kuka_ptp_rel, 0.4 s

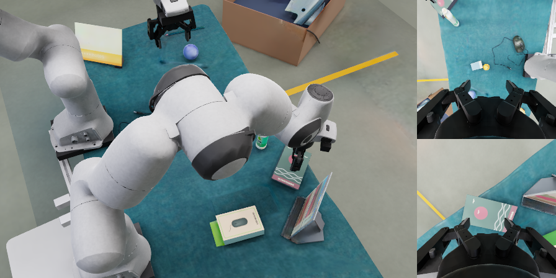R joints -8 33 18 -112 -16 143 8, 606 -149 63, 0 0 -100, -55 -83 0, 85. L joints -1 -41 1 -153 0 113 44, 332 246 324, 1 0 -100, -100 0 -1, 85. Camera 113 -615 1080, 21 52 -83, 93 -36 0

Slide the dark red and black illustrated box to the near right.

R: PTP_REL {A1 -0.43, A2 2.33, A3 0.53, A4 3.82, A5 -1.11, A6 -1.33, A7 -4.64}
